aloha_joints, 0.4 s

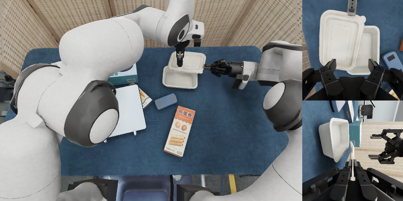R joints -25 49 1 -94 72 91 80, 634 -269 104, 19 97 -18, 2 18 98, 4. L joints -16 42 -16 -80 3 124 18, 642 -128 155, -1 -15 -99, -100 6 0, 70. Camera 137 -19 826, 38 2 -92, 6 -100 0
[-0.286, 0.725, -0.279, -1.391, 0.051, 2.159, 0.323, 0.83, -0.436, 0.858, 0.025, -1.639, 1.264, 1.595, 1.401, 0.05]

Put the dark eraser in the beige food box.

[-0.329, 0.570, -0.236, -1.637, 0.065, 2.245, 0.060, 0.83, -0.464, 0.841, 0.018, -1.625, 1.313, 1.615, 1.448, 0.00]
